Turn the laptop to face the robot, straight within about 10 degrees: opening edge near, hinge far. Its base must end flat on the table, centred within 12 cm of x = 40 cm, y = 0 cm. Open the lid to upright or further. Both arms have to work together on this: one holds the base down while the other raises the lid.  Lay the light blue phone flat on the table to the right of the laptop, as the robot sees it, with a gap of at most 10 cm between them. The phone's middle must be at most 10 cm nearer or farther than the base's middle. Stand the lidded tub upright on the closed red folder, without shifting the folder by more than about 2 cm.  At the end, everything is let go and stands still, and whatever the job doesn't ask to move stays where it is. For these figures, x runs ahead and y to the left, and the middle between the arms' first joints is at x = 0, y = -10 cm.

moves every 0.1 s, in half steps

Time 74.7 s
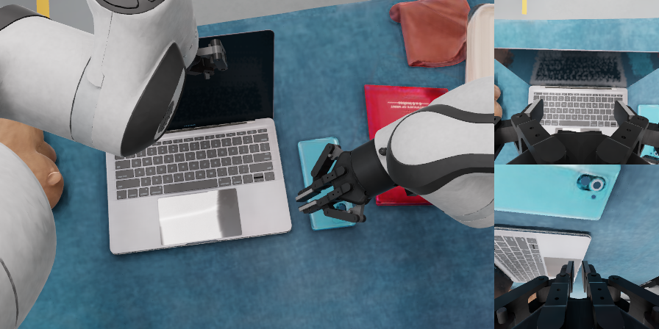C568 R524706316433572482525500403016e621583261 L476666349497596528599499513085e453560227

R516468513503500484513 L498452451
R513478508504500490500 L500470467
R518468511504500489516 L498468465
R524458516505500483516 L496464463
R533444522506498475529 L499472469
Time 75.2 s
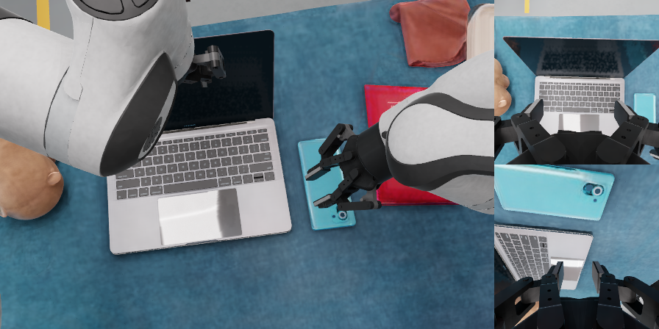C568 R529698319443581485526501403040e613574253 L476656341497596528599499513085e448559216

R527448517504498476521 L499486484
R516468511502500488513 L498508500
R519474509502500490521 L500506500
R518474511502500488516
R518468513505500485514 L499496496
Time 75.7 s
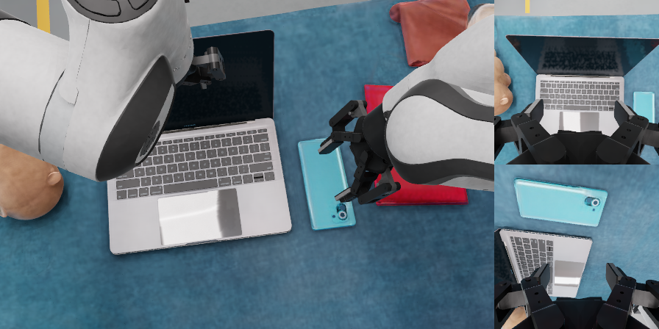C568 R533689322454588487527500404070e606567244 L476656340497596528599500513085e447558214

R512476510502500488505 L499500496
R511482506501500492512
R511484508501500494512
R510484510503500492512
R509484508501500492507
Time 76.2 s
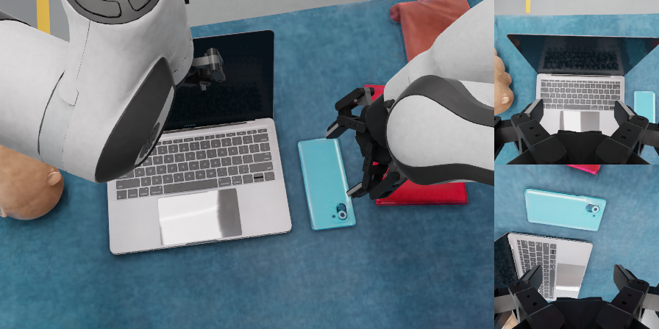C568 R535685323460591489527500404085e604565240 L476656339496596528599500513085e447558214

R509486506501500492500
R511484508501500494500
R507490505
R504494503
hold
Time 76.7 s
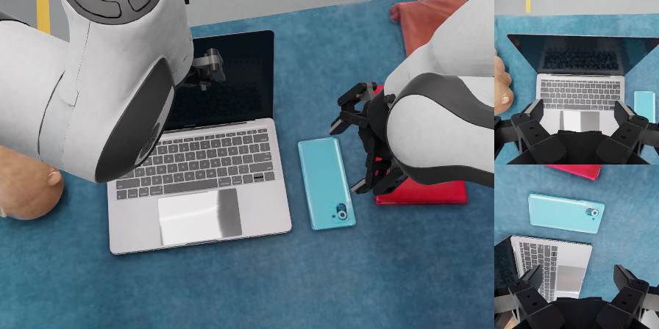C568 R536684324463592489528500404085e603565239 L476656339496596528599500513085e447558214

R502498502
R502498502
R502498502
R502498502
hold
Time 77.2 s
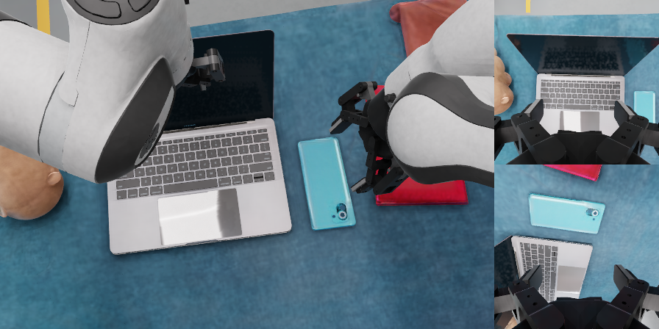C568 R536683324463592490527500404085e603565239 L476656339496596528599500513085e447558214

hold
hold
hold
hold
hold
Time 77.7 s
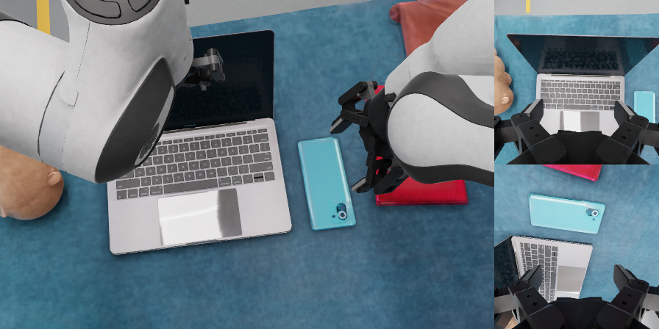C568 R536683324463592490527500404085e603565239 L476656339496596528599500513085e447558214

done
